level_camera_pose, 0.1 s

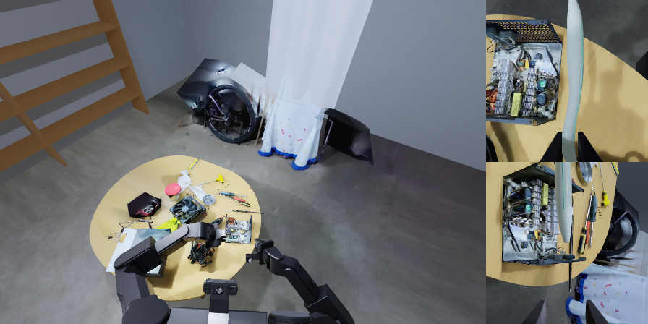R 86 1042 463, -42 51 75, 2 -82 57, 27. L -74 1046 481, 54 82 19, 6 19 -98, 10. Camera 1214, 1 73 69, 100 -2 0
R521760366458551575502418557027 L481762370554582519506519402010

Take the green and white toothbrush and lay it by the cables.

R530763384458558570506425566027 L480768358553582520519512402000
